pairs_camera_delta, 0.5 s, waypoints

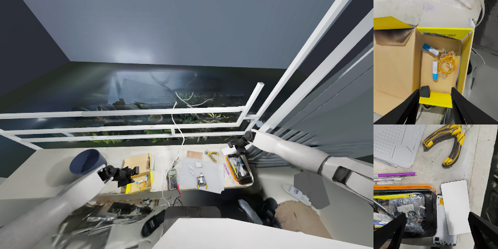R 376 210 850, -29 64 71, -15 -76 63, 84. L -367 366 710, 25 54 80, 33 73 -60, 44. Base. Camera 918, 1 -63 -77

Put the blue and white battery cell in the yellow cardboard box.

R: position x=+0 y=+0 z=+0 grip=+1 | L: position x=-4 y=-2 z=-1 rotation rx=+0.5 ry=+0.1 rz=+0.5 grip=+1
